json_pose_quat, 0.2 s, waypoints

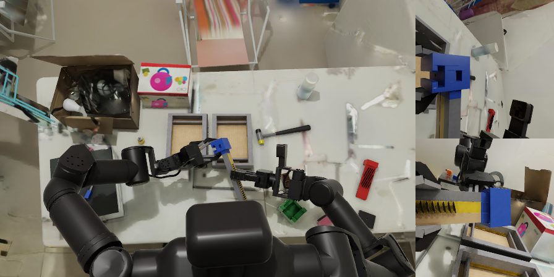R 298 -68 177, 28 91 -30, 29 -38 -88, 50. L 396 -3 173, 37 -88 -30, -93 -33 -17, 42. Camera 36 23 1308, 33 0 -94, -3 -100 -1
{"right": {"position": [0.298, -0.068, 0.177], "rotation": [0.557, -0.805, -0.041, -0.201], "gripper": 0.050}, "left": {"position": [0.396, -0.003, 0.173], "rotation": [0.281, 0.629, -0.505, 0.520], "gripper": 0.042}}

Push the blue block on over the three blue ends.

{"right": {"position": [0.299, -0.069, 0.178], "rotation": [0.557, -0.804, -0.041, -0.204], "gripper": 0.009}, "left": {"position": [0.385, -0.008, 0.171], "rotation": [0.289, 0.626, -0.510, 0.515], "gripper": 0.037}}
